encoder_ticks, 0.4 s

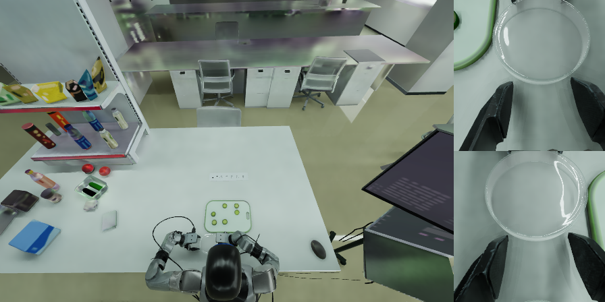R joints -29 -21 48 -17 0 47 46, 192 55 17, 0 71 -71, 100 -1 -1, 57. L joints -8 70 -25 7 -22 -15 -68, 192 172 19, 0 -71 -70, -100 0 1, 56. Camera -41 -18 1124, 64 1 -76, 0 -100 -2
1720,1804,2597,1851,2050,2577,2568,57,1960,2841,1766,2126,1802,1883,1280,56

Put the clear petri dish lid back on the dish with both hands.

1707,1831,2602,1847,2048,2588,2566,56,1956,2837,1763,2082,1800,1907,1287,56
